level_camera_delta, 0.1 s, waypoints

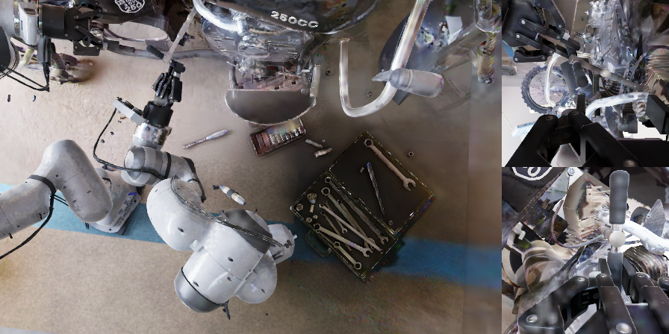R -202 1037 420, 39 -28 88, 60 -64 -47, 19. L -334 936 471, 90 43 6, -7 0 100, 68. Camera 1447, 0 99 14, 100 0 0

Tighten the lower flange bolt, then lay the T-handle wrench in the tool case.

R503501505519489540481 L500501500500500500501
